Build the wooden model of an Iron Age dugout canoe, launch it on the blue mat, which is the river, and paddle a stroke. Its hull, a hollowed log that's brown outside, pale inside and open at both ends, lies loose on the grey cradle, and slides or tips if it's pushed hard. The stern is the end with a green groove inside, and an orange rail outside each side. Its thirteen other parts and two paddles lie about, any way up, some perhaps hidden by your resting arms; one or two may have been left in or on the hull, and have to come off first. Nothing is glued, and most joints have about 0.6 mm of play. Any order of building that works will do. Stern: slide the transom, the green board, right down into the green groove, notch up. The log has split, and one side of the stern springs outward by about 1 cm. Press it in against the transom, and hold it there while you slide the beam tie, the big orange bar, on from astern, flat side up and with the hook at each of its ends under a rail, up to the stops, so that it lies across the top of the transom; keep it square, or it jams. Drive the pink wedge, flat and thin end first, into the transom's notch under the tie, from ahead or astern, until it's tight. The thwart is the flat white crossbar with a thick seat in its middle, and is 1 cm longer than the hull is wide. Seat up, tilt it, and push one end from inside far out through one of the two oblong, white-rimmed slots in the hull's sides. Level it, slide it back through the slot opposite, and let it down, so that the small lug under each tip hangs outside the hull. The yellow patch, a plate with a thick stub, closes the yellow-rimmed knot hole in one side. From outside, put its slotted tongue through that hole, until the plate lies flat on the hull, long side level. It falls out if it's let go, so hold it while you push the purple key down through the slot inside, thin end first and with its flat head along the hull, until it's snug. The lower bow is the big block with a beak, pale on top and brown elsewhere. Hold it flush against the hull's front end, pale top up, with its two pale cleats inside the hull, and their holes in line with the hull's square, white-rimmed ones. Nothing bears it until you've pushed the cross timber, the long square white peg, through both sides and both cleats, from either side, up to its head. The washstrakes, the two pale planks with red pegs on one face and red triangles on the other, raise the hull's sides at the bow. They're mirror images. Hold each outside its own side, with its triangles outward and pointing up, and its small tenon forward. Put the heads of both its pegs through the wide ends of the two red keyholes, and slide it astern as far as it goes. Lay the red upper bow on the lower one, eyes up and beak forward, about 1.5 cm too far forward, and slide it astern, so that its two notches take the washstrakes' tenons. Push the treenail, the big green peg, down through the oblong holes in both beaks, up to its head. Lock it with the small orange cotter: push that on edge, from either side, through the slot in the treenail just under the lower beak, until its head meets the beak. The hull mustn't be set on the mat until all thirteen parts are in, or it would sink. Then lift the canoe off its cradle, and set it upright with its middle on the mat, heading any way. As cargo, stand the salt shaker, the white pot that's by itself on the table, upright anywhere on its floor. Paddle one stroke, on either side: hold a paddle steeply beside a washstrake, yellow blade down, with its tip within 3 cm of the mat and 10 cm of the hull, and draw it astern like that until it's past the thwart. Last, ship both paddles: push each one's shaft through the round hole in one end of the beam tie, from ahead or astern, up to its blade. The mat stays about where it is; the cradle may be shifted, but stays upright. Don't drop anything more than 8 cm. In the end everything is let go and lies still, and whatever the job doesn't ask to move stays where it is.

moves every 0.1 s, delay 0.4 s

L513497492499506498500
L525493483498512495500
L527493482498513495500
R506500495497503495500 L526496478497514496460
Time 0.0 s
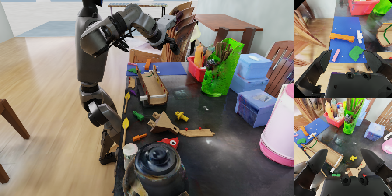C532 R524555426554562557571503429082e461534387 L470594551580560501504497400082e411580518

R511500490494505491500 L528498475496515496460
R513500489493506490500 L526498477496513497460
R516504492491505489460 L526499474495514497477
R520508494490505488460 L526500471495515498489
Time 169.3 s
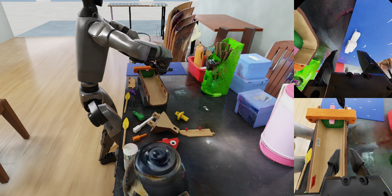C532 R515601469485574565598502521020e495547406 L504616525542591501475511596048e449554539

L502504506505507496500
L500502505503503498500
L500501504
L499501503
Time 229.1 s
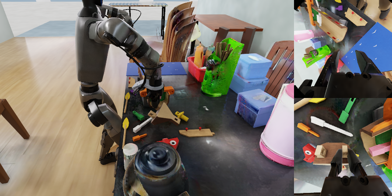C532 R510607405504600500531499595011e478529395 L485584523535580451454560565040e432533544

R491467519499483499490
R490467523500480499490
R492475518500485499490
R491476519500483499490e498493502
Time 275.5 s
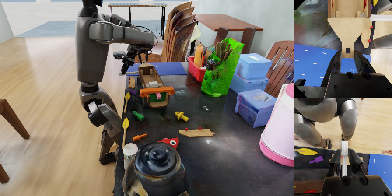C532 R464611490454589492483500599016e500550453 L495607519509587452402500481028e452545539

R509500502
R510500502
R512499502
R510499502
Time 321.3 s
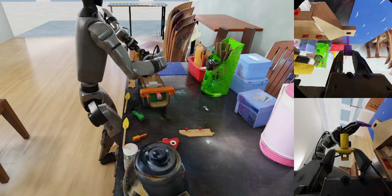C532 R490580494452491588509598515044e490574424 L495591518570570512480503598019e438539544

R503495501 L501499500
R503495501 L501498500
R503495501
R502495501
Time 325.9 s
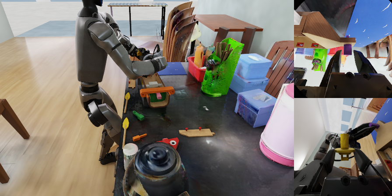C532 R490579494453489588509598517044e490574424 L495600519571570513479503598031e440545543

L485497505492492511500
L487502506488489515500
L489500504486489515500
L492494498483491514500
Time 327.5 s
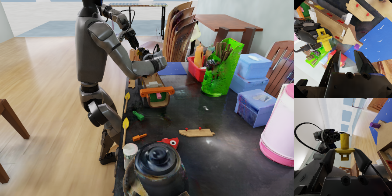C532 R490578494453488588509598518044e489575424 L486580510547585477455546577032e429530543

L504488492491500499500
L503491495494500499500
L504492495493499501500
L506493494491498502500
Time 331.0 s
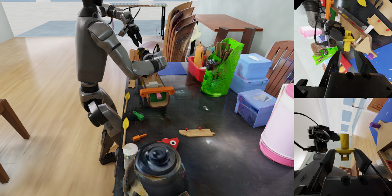C532 R490578494453488588509598518044e489575424 L491573499545575451450566556032e433531544

L504506498
L503506498
L504506498
L503505498
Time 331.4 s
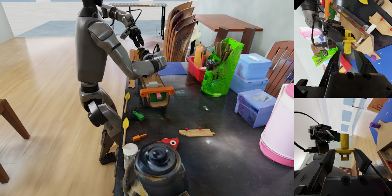C532 R490578494453488588509598518044e489575424 L493575498545575451451566556032e436533544

L503504499
L502504499
L501503499
L501502499
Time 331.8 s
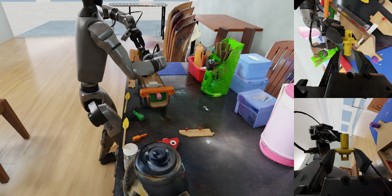C532 R490578494453488588509598518044e489575424 L494577497545575451451566556032e438534544

hold
hold
L500501500501501499468
L500501500501501500468
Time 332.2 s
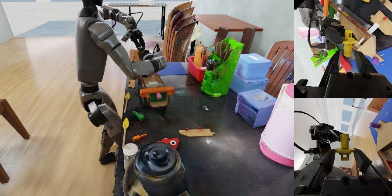C532 R490578494453488588509598518044e489575424 L495578497545575451451566556032e439534543

L500501500501501500482
L500500500500500500484
L500500500500500499484
L500500499500501499484
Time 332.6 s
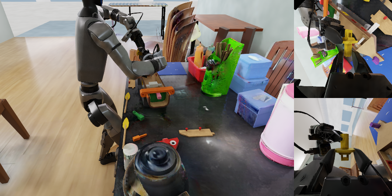C532 R490578494453488588509598518044e489575424 L495578497545575452451566557018e439534543

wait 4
R500500500500500500514
R500500500500500500510
R500500500500500500508
hold
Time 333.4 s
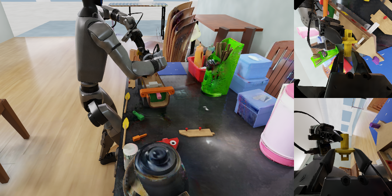C532 R490578494453488588509598518044e489575424 L495578497545575451451566557017e439534543

hold
hold
R504501493
R507502487
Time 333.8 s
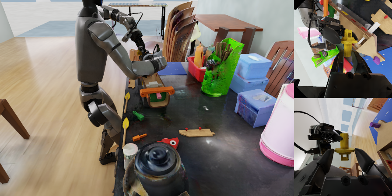C532 R490578494453488588508598518053e489574423 L495578497545575451452567557017e439534543

R509504484
R505506489
R504505491
R504504492
R505505491
R505505491
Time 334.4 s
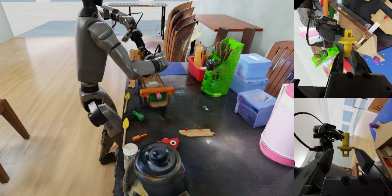C532 R492578491453487588508598519053e490573422 L495578497545575451452567557017e439534543

R505505491
R506505491
R505504493
R503504496
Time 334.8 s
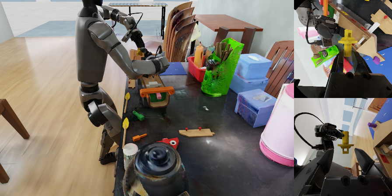C532 R493578488453487587508598519053e490572420 L495578497545575451452566557018e439534543

R502503498
R502503498e503495498
R502503498e503495498
R502502499
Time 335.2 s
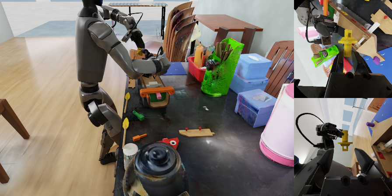C532 R494579486453487587508598519053e491571419 L495578497545575451452566557018e439534543

hold
R502501499
hold
hold
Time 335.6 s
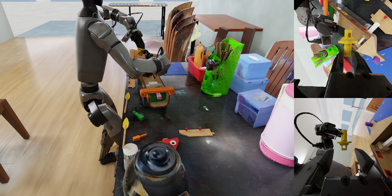C532 R494579486453488587509598518053e491570419 L495578497545575451452566557018e439534543

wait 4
L488510498499499503490
L476519496499498506490
L475519495498498506490
R499499506498498494500 L475519493498499506490
R498499512496496488500 L472522493497499508490
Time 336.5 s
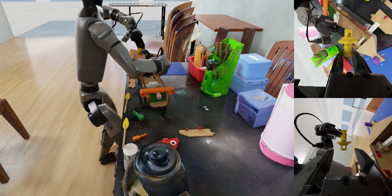C532 R494579486453488588509598518053e491570418 L495578497545575451451566557018e439535544

R497500512496496487500 L475519495497499507490
R496502512496495486478 L474520494497499508490
R497503513495495484478 L472522493496498509490
R498503512495495486486 L473520494496499509490
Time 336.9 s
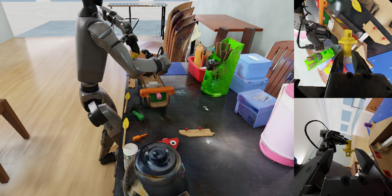C532 R495579487452491587512598517053e492570419 L486585495540577451444563554018e436536544

R498504512495496486500 L473521494496499509490
R499505513494495484500 L471523494496499510490
R499504512495496486500 L473521493496499509490
R499504512494495484500 L484511495497500505490
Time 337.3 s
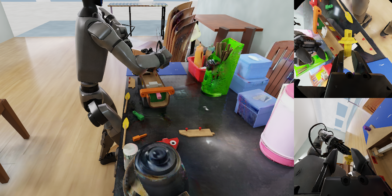C532 R494579491447503585528595514033e495567422 L477593493532579448437559551018e433538544

R499505514493495482500 L492504497
R500505516492494478500 L496501498
R500506516492494478500 L496501498
R501507515492494478500 L496501498
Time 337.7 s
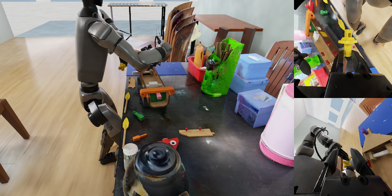C532 R494579495445516582542590511031e498565426 L469600492525580446430554547018e432540545

R501507516492494478500 L496501498
R503508515492494477500 L496501498
R503508515492494477500e506482519 L496500498
R504508514492494477500e505481518 L496500498
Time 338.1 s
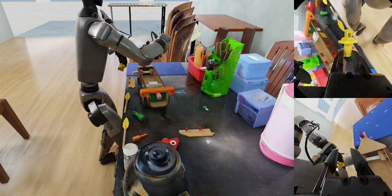C532 R494580500445536576562578508031e500561432 L468600492525580445430554547018e432541545

R503508515493494478500 L496500498
R502508514493494479500 L496500498
R505509514493495477500 L496501498
R507510512493495477500 L497501498
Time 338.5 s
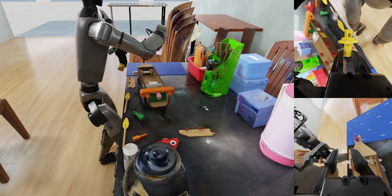C532 R494582505452556567580560508031e502556439 L468600492525580445430554547018e432541545

R507510512493495477500 L498500498
R508510511493495477500 L498500499
R508510509494495479500 L498500499
R508508507495497483500
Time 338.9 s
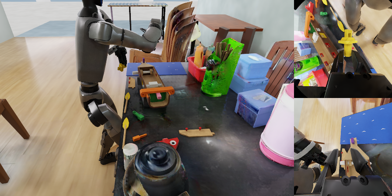C532 R493584510461571559591540512031e503550446 L468600491525580445430554547018e432541545

R508508505497498486500
R507507504497498487500
R507507503497498487500e498493506
R505506504497497487500e498493507
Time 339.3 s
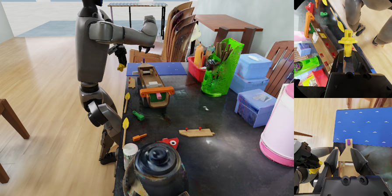C532 R494587513474582550597520517031e501547452 L468600491524580445430554547018e432541545

R503505504499498491500
R503503503500499495500
R503499503501500497500
R502498503
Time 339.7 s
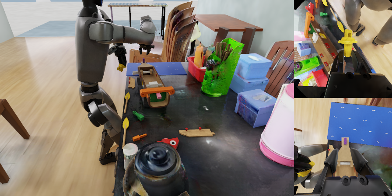C532 R496590514485588546598507519031e500546454 L468600491524580444430554547018e432541545

R503498503
R502498503
R502497503
R502497503
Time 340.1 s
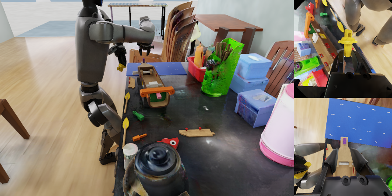C532 R496592514488589544598503520031e500546455 L467600491524579444430554547018e432541545

R502498503
R502497503
R502497504
R502497503
R502497503
R502497503
R503497503
R503497503
R503498503
R503497504
R503497504
R503498503
R503497503
R503497503
R502497503
R503497503
R503497503
R503497503
R503504508502500497500
R503510511503501497500
R503510511503501497500
R505508510502502496500
R505507510502501496500
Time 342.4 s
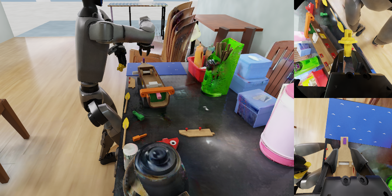C532 R496592514488589544598503521031e500546456 L467600491524579444430554547018e432541545

R504508509502501497500
R506507508502501497500
R504504507502501497500
R504504506502500497500
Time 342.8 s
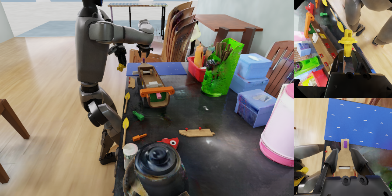C532 R495596517488588546598503520031e499548457 L467600491524579444430554547018e432541545

R503505506501500497500
R503503506501500497500
R503503505
R503502504
